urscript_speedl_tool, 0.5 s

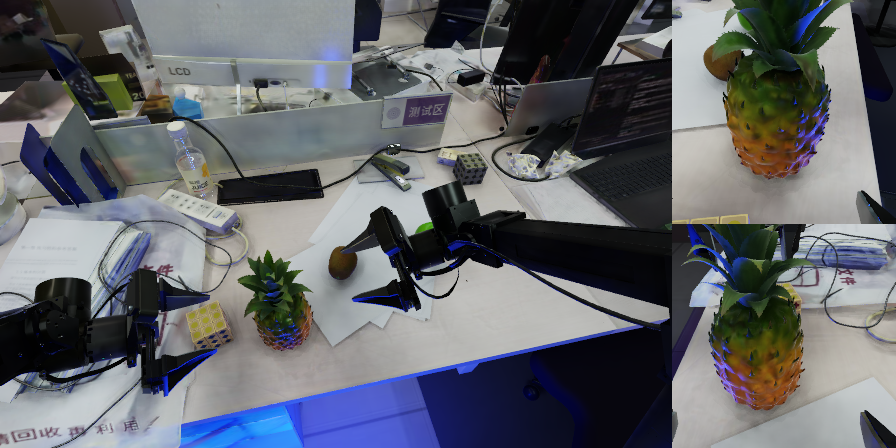R 29 472 298, -94 29 -18, -18 0 98, 88. L -200 492 223, 88 32 34, 37 -1 -93, 88. Camera 603, 0 76 65, 100 0 0

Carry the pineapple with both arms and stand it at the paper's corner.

speedl(in_tool([-0.028, 0.006, 0.022, 0.15, -0.03, -0.01]), a=5) # right
rq_move(0) # right
speedl(in_tool([-0.004, -0.002, 0.003, -0.04, -0.01, 0.01]), a=5) # left
rq_move(0) # left
